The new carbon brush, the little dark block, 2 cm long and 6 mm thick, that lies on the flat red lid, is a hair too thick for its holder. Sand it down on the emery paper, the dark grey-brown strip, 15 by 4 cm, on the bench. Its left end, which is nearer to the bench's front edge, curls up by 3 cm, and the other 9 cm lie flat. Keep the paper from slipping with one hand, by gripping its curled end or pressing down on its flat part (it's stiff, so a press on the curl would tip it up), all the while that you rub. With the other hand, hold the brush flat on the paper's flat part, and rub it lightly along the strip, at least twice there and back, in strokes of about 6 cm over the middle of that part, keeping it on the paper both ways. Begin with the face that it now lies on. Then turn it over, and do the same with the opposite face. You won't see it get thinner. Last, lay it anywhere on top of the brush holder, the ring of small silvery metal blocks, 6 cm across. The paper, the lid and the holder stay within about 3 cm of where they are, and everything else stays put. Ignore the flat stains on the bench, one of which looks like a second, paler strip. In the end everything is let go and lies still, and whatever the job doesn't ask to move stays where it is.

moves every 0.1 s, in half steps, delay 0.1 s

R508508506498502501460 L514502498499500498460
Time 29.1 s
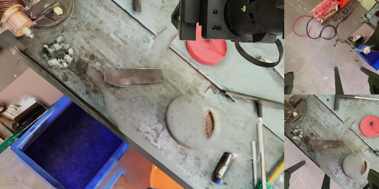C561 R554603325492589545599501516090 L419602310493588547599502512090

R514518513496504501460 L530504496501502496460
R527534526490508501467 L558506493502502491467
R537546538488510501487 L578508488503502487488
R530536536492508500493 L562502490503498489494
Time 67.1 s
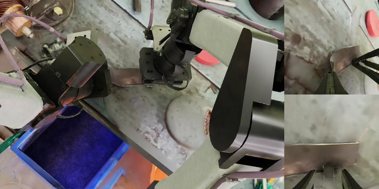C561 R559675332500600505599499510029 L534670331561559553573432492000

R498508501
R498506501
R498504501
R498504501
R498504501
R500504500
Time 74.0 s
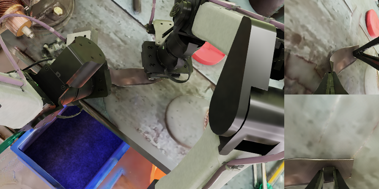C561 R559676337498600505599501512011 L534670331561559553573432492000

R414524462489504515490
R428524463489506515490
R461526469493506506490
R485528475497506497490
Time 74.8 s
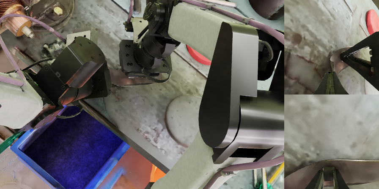C561 R549676336498600507599501513011 L534670331561559553573432493000

R603526500493504481490
R597526500492502484490
R578526498492498486490
R558526493491496490490
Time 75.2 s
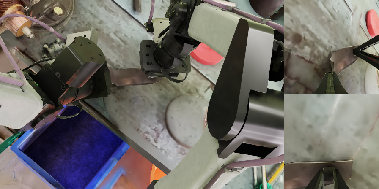C561 R561676338503600508600497509011 L534670331561559553573432493000

R526518487491496498490
R502510483493498504490
R460514475489498515490
R430516469485498529490
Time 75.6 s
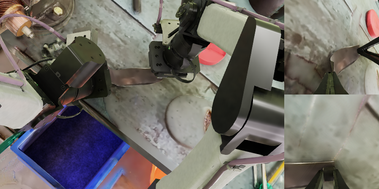C561 R565676338504600508599496510011 L534670331561559553573432492000

R430518471487498528490
R411518467488500524490
R398520465489502520490
R404520465489502515490
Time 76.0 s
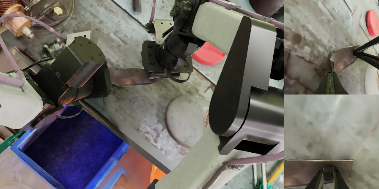C561 R559676337498600506599501512011 L534670331561559553573432492000

R413520460489504515490
R430520462489506515490
R463522468493508506490
R489526474497506497490
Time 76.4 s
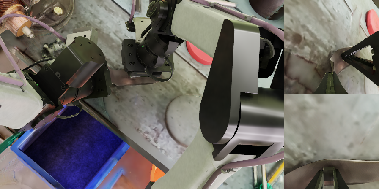C561 R549676336497600506599503513011 L534670331561559553573432493000

R527526483496506486490
R558524491496504478490
R560524493494504479490
R584524497494502479490
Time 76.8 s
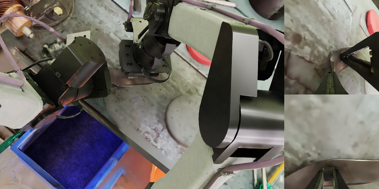C561 R549676336497600507599502513011 L534670331561559553573432493000

R604524502495502481490
R593524501494502483490
R576526499493498487490
R555526498493496489490
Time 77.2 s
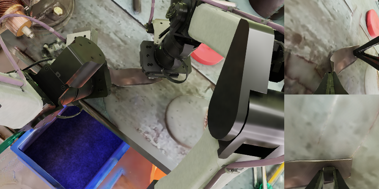C561 R561676337503600508600496509011 L534670331561559553573432493000

R523518494493496498490
R501512487495498503490
R461514479490498517490
R430518471487498528490
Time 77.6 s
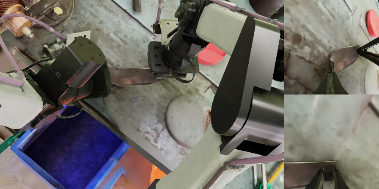C561 R565676338504600508599496511011 L534670331561559553573432492000

R432520470487500528490
R411520467488500524490
R395522463489502520490
R397522463489502520490
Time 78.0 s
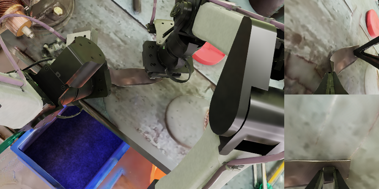C561 R559676337499600506599500512011 L534670331561559553573432492000

R409522460488502518490
R428522461488506516490
R460524467493506506490
R487528472495506497490
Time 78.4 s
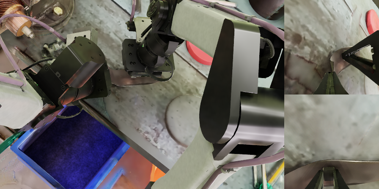C561 R549676336497600506599502513011 L534670331561559553573432493000

R526526481497506488490
R555526488495504481490
R559526489494504479490
R573524494494504479490
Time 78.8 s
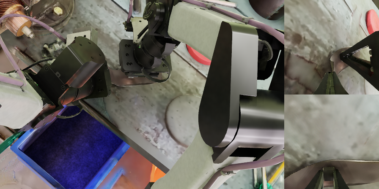C561 R549676336498600507599502513011 L534670331561559553573432493000

R581522495495504481490
R581522495493502481490
R569524495492500486490
R550524495493498489490
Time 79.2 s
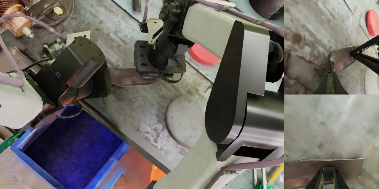C561 R558676337502600508599497510011 L534670331561559553573432493000

R535524493492498492490
R531524492492498494490
R530524494492498494490
R530524494492500494490
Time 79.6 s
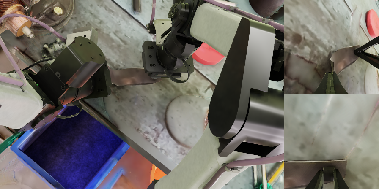C561 R562676338504600508599495512011 L534670331561559553573432492000

R531526494494500493490
R529526492495500495490
R525524492495500495490
R519526493495502495490
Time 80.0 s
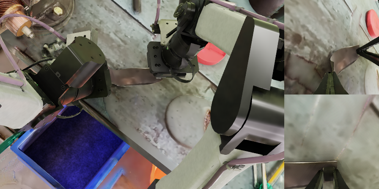C561 R565676338504600508599495512011 L534670331561559553573432492000

R513526493493502496490
R511526493493502496490
R500500500500500500490
hold
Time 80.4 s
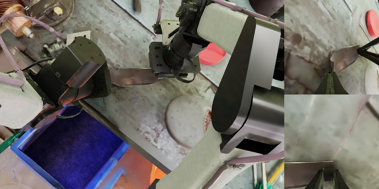C561 R566676338504600507599495512011 L534670331561559553573432492000

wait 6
R498488501 L500500500500500500539
R496476499500502500490 L500500500501500502539
R484462500498510501490 L497500495501500502526
R473450501499518502490 L493500489
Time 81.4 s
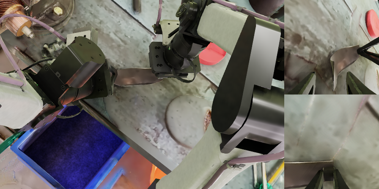C561 R566676338504600507599495512011 L534670331561559553573432492037

R464442503501526502490 L489498482
R455440501501530504490 L485496473
R444448498497538505490 L484484463
R437456496495544505490 L489466457505500497500
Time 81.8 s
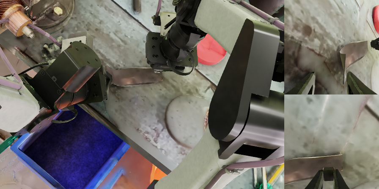C561 R561670339504600506600495502011 L531673328560562551574433494038

R424466495495550505490 L488448445507498494500
R417474492495554505490 L484432440507498494500
R442480490495542505490 L489440459507496494500
R440486493495546505490 L486438460505496495500
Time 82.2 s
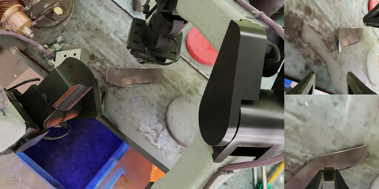C561 R550666340504600505599497484011 L529668319561561551574433492038

R433490495493550506490 L478448454501494498500
R443492496495540505490 L474470457
R433498495493542506490 L471460454
R430504491491548506490 L465456453
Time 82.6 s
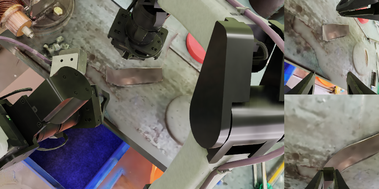C561 R541664340503600505594499466011 L528659313563558552572431490038

R443504494491540504490 L465470460497496505500
R433504495491538506490 L463460460
R432502493491538504490 L457462462497496505500
R444502492493532504490 L458476465497496505500
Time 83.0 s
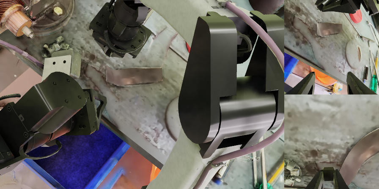C561 R532665341502600503587500451011 L524652308563557553571430490038

R442504490493524504490 L460474465497496505500
R449506488492518502490 L461480469495496505500
R450508492492514502490 L460484467496496507500
R457508493492512502490 L464486472497496505500
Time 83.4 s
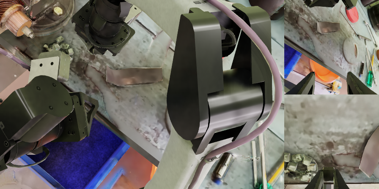C561 R524665341500600503582501443011 L519645303563556553571430490038

R463506491492510502490 L475498482497496505500
R467504492494508500490 L480512487496496507500
R469504492494506500490 L487514491496498507500
R471506491494504500490 L490510492497498505500
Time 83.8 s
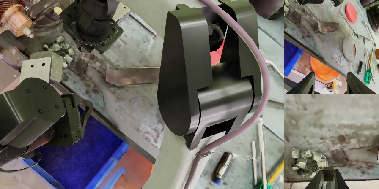C561 R518666341500600502580502440011 L517643301562557553571431490038

R479506491494504500490 L492506494
R481506490494504500490 L492504494
R477504491494502500490 L493504496
R475504492494502500490 L495502497
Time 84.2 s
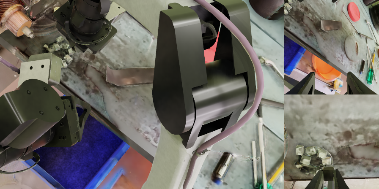C561 R516666341500600502580502440011 L516644301561558553573432491038

R479504491494502500490
R487504489494502500490
R493504489493502498490
R493504489493502498490
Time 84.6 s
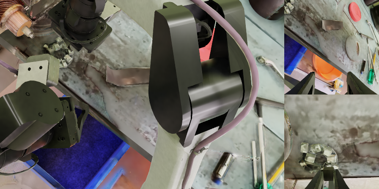C561 R514666341500600503580502440011 L516644300561559553573432492038

R493504489493502498490
R493504489494502500490
R494504491494502500490
R498502492
R499500496
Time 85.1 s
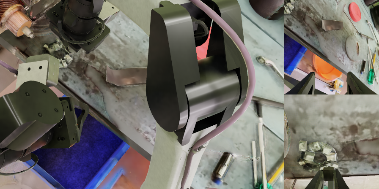C561 R513667340500600500580500440011 L516644300561559553573432492038

hold
hold
hold
hold
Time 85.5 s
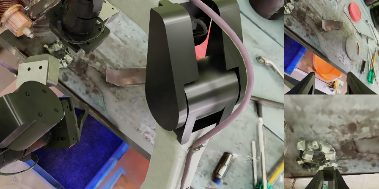C561 R513667340500600499579499439011 L516644300561559553573432492038

R500510500
R500518500
R500528500
R501532498
R502532493
R502530493
R502528493
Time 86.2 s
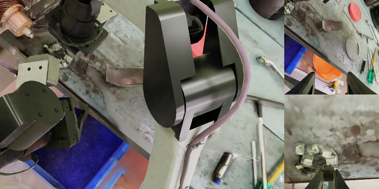C561 R513670340500600499579500439011 L516644300561559553573432492038

R503530495
R502526493
R503522495
R502518493
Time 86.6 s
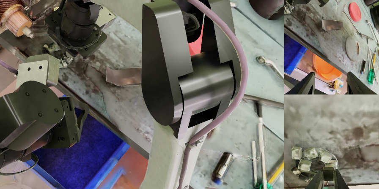C561 R513672340500600500579500439011 L516644300561559553573432492038

R502516493
R504516493
R504514493
R504514491
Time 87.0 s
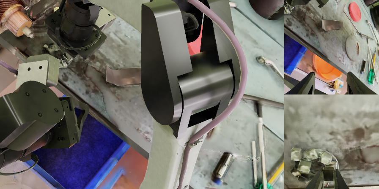C561 R513673340500600500579500439011 L516644300561559553573432492038

R504514491
R504512491
R502510493
R503506495
R503506495
